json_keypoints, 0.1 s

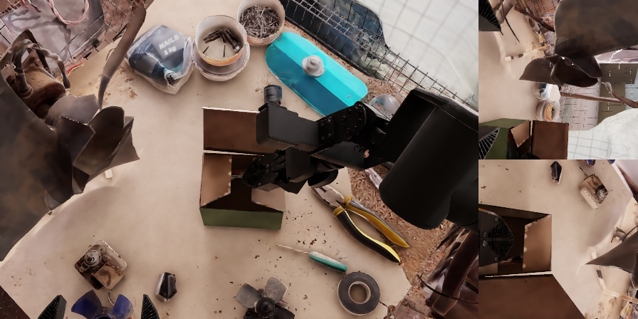R 410 -8 118, 12 58 -81, 98 -19 1, 0. L 268 216 181, 95 -15 -25, -16 -99 1, 108. Camera 168 54 831, 36 -6 -93, -16 -99 0
{"right": {"points": [396.3, -77.5, 215.2, 400.6, -6.2, 118.3, 420.2, -10.0, 118.4]}, "left": {"points": [153.5, 234.8, 211.1, 258.2, 153.1, 181.6, 278.1, 279.5, 179.7]}}

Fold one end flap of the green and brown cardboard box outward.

{"right": {"points": [398.8, -63.9, 199.6, 402.2, 6.7, 102.1, 421.8, 2.9, 102.1]}}
